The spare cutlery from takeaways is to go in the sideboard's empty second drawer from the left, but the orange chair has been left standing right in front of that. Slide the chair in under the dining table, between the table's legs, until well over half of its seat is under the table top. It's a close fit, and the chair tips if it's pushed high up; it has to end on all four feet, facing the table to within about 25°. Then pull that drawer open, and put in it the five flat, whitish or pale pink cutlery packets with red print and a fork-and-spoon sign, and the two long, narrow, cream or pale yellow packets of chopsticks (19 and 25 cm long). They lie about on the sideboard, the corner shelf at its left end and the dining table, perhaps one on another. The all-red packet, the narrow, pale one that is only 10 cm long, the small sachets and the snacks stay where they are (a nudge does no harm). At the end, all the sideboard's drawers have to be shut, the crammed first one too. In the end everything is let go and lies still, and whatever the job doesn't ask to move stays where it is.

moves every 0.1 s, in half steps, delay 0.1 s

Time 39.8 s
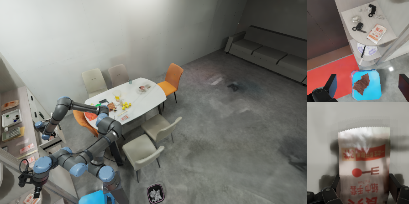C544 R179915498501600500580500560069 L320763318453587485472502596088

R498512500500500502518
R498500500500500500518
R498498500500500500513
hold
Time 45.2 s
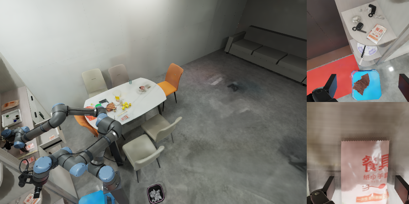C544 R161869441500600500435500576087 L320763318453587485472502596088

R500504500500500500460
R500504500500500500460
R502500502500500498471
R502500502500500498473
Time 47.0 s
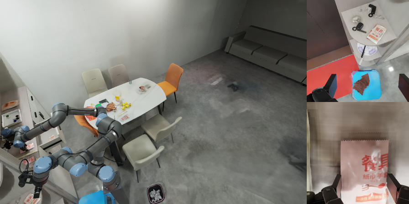C544 R162863442501600500436500577068 L320763318453587485472502596088

R527422574500554502490
R533452599500578502490
R536480617500596502490
R532488611500596500490
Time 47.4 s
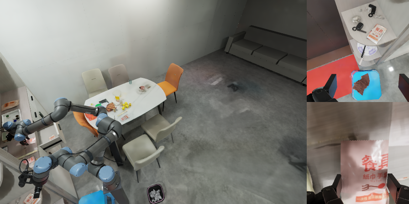C544 R168854458500600500475500597068 L320763318453587485472502596088

R530496609500596500490
R530496607500596500490
R532498609500596502490
R532500611500596502490
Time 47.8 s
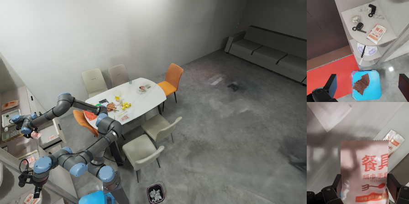C544 R173854476501600500528500596068 L320763318453587485472502596088

R530532607500590502490
R529562600500584500490
R519606566500554500490
R511630537500530500490
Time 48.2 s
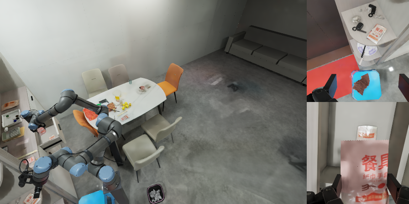C544 R178862495500600500575500566068 L320763318453587485472502596088

R503648508500506500490
R504646504
R502644500
R502642500
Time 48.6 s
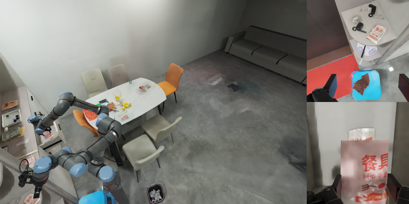C544 R179891498500600500580500561068 L320763318453587485472502596088

R502622500
R502602500
R500570500
R498554498
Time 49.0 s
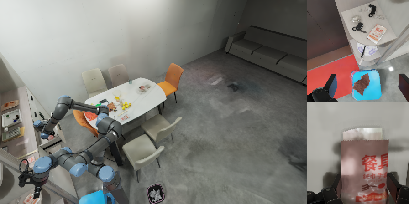C544 R179911498501600500580500561068 L320763318453587485472502596088

R498526498500500500519
R498512498500500500519
R500500500500500500519
R500500500500500500514
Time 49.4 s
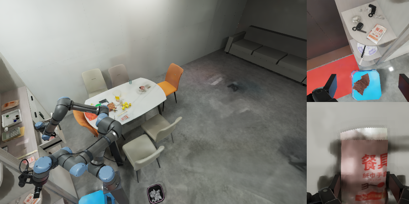C544 R179915498501600500580500561080 L320763318453587485472502596088

hold
hold
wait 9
R500478500
R500460500
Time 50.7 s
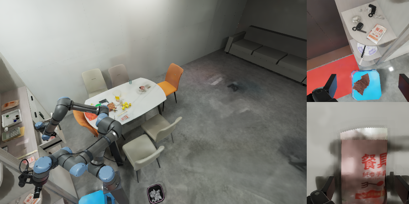C544 R179914498501600500580500561087 L320763318453587485472502596088

R500424500
R498404500
R498374500
R498362500
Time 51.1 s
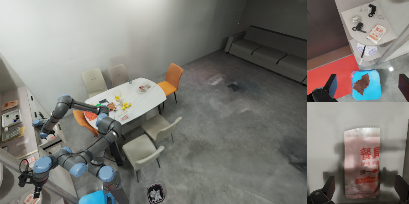C544 R179901498501600500580499561087 L320763318453587485472502596088

R500352500
R498352500
R497352488500506502500
R498354478500510502500
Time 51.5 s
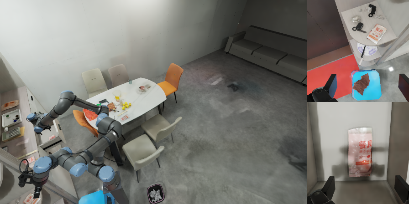C544 R179875498501600500580499560087 L320763318453587485472502596088

R503380436500528502500
R505402402500544500500
R508444368500562500500
R506466360500566500500
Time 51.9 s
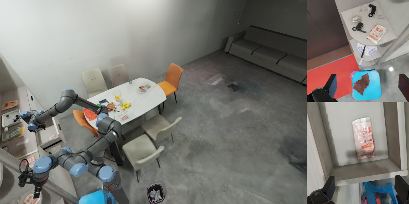C544 R180853482501600500592499538087 L320763318453587485472502596088

R509486354500570502500
R507488354500572500500
R509492354500574500500
R509490354500574500500
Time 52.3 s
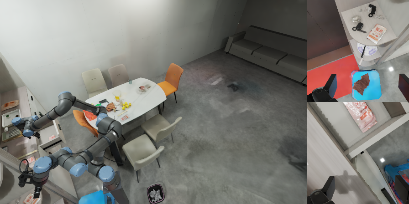C544 R181850456500600500600500493087 L320763318453587485472502596088

R511492354500574500500
R509492356500574500500
R509492356500572500500
R511492356500568500500
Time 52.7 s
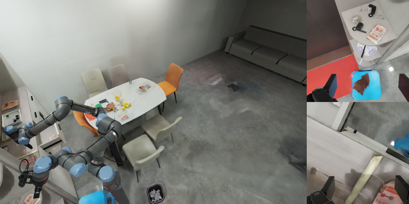C544 R183848429500600500585500448087 L320763318453587485472502596088

R509494374500558498500
R508496390500550498500
R504496422500536500500
R504498440500526500500
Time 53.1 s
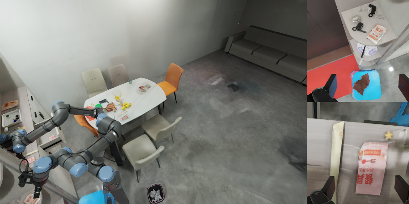C544 R185847408500600500563500422087 L320763318453587485472502596088

R502500472500512500500
R501502486
hold
hold
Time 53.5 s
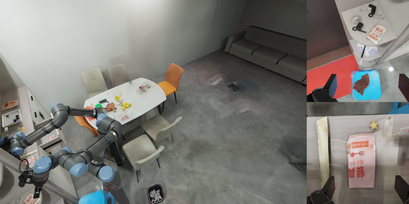C544 R185846405500600500559500419087 L320763318453587485472502596088

R500520500
R500540500
R500570502
R500586504
R500584504
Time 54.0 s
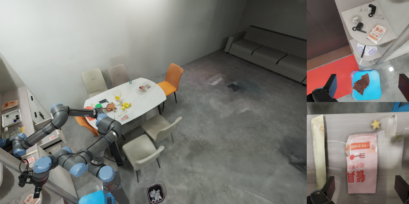C544 R185857405500600500559500419087 L320763318453587485472502596088

R500570504
R500552502
R500544502
R500526502
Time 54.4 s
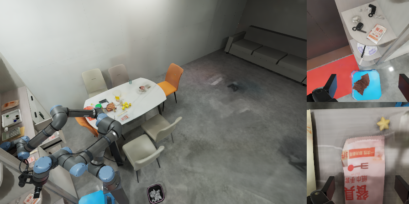C544 R185866405500600500559500419087 L320763318453587485472502596088

R500514502
R500504502502500500460
R500502502500500500460
R500502502500500500460
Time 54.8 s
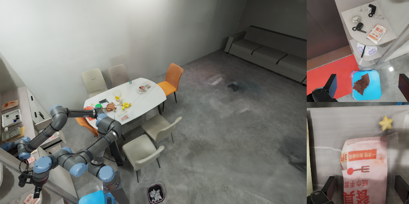C544 R185869405500600500559500419071 L320763318453587485472502596088

R500502498500500500464
R500500500500500500474
R500500500500500500474
R502500500500500500474
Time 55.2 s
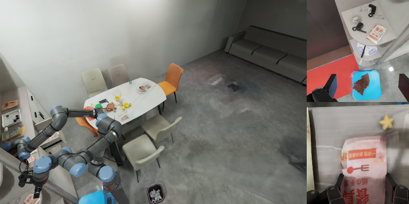C544 R184868405500600500559500419060 L320763318453587485472502596088

hold
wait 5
R504480502
R506460506
R504426526500494500490
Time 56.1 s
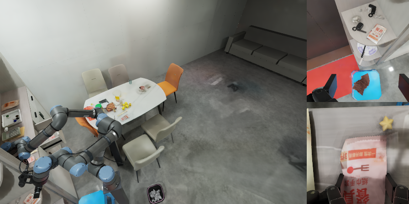C544 R185867406500600500559500419060 L320763318453587485472502596088

R501408546500488500490
R485428591500470500490
R473458622500458500490
R463486646500448500490
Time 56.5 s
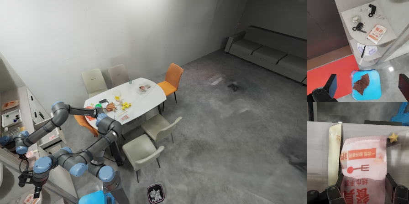C544 R183854420500600500571500430060 L320763318453587485472502596088

R461490646500448502490
R461496646500446502490
R461494648500446500490
R461494648500446500490
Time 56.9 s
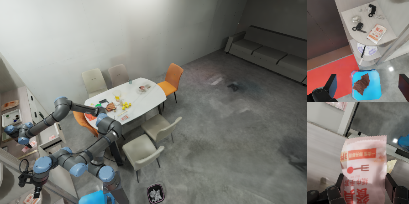C544 R176853447500600500591500458060 L320763318453587485472502596088

R461496648500444500490
R461496646500444502490
R461496646500444500490
R461500648500444500490
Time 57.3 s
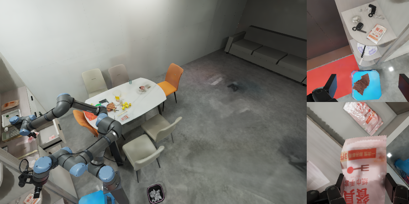C544 R169853474500600500600500493060 L320763318453587485472502596088

R461502648500444500490
R463502648500444500490
R463502646500446500490
R463504646500446500490
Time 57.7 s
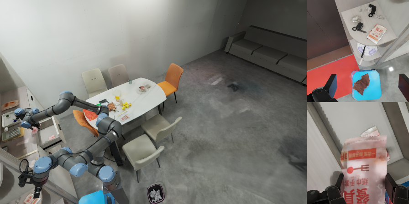C544 R162853501500600500596500528060 L320763318453587485472502596088

R461506646500448500490
R466540632500454500490
R469574618500460500490
R483618573500476500490
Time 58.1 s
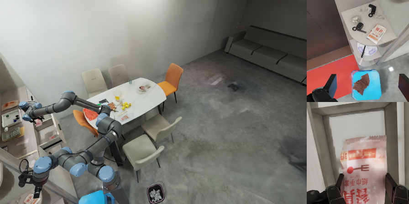C544 R156860525500600500583500556060 L320763318453587485472502596088

R489634537500488500490
R499650508
R500652504
R502650502
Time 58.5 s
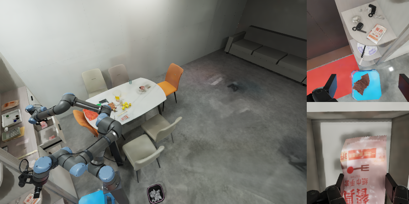C544 R154885530500600500580500560060 L320763318453587485472502596088

R502648502
R502628502
R500608502
R498574500
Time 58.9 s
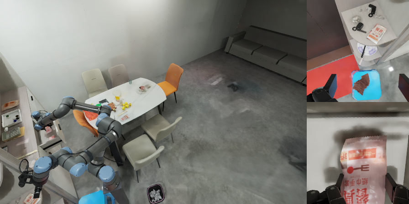C544 R155908530500600500580500560060 L320763318453587485472502596088

R500558500
R500528500502500500519
R500512500502500500519
R498498500500500500519
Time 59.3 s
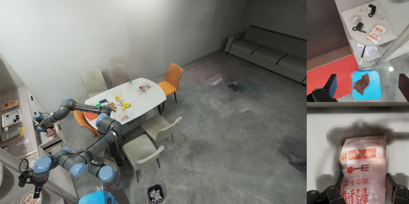C544 R155917530500600500580499560066 L320763318453587485472502596088

R498498500500500500514
hold
hold
hold
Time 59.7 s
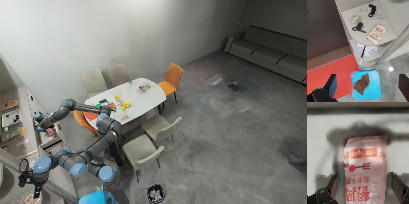C544 R155917530500600500580500560079 L320763318453587485472502596088

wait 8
R500480500 L502486504
R500460500 L504470506
R500422500 L505450512
R498398500 L505442514
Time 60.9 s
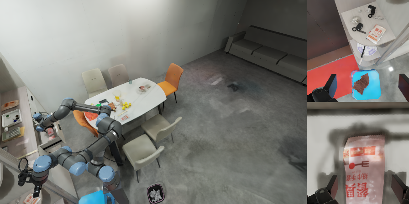C544 R155913530501600500580499560079 L321760318453587485472502596088

R498370500 L505438514
R498358500 L505438514
R498348500 L507438515
R498348500 L507438517
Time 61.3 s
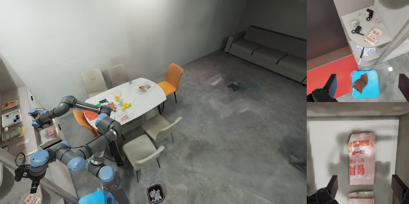C544 R155890530501600500580499560079 L322748321453587485472502596088

R500348494 L505450512
R507348488500502502500 L503462508
R531370456498512502500 L502480504
R553390430498520502500 L500492502
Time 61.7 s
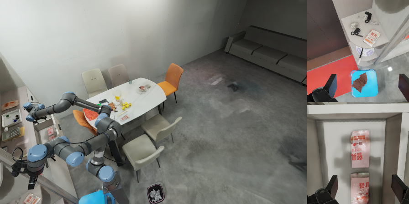C544 R156864529501600500581499559079 L323740323453587485472502596088

R578434399498528502500
R584460392500532502500
R589484384498534502500
R589484386498534504500
